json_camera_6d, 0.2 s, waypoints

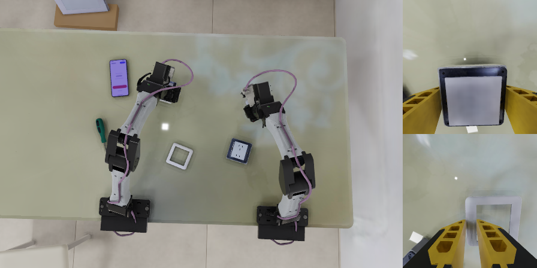R 205 -99 1394, -14 -10 99, 88 -47 8, 17. L -151 -180 1416, 7 -14 99, 96 28 -3, 86. Camera 1422, 0 -12 -99
{"right": {"position": [0.205, -0.099, 1.394], "rotation": [-0.453, -0.879, -0.149, 0.881, -0.467, 0.078], "gripper": 0.017}, "left": {"position": [-0.151, -0.180, 1.416], "rotation": [0.272, -0.950, -0.156, 0.960, 0.279, -0.027], "gripper": 0.086}}

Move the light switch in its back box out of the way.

{"right": {"position": [0.244, -0.088, 1.380], "rotation": [-0.348, -0.918, -0.189, 0.932, -0.361, 0.041], "gripper": 0.000}, "left": {"position": [-0.113, -0.161, 1.380], "rotation": [0.366, -0.904, -0.221, 0.922, 0.385, -0.048], "gripper": 0.070}}
